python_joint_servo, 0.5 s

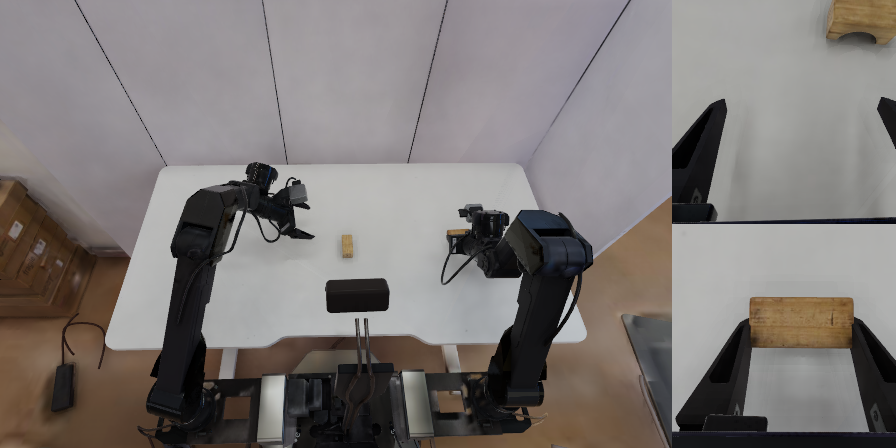R joints -1 119 -29 -45 3 -3, 397 -333 50, 71 3 -70, 4 -100 1, 59. L joints -16 141 -98 20 -45 55, 447 83 70, 9 -75 -65, -99 -13 1, 96. Camera -133 28 919, 56 -2 -83, -3 -100 0
right.servo_j([-0.023, 2.071, -0.508, -0.784, 0.059, -0.048])
right.gripper.move(0.059)
left.servo_j([-0.274, 2.463, -1.702, 0.351, -0.791, 0.966])
left.gripper.move(0.096)

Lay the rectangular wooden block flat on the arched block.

right.servo_j([0.023, 2.073, -0.572, -0.674, 0.297, -0.296])
right.gripper.move(0.019)
left.servo_j([-0.116, 2.509, -1.810, 0.444, -0.809, 1.018])
left.gripper.move(0.097)
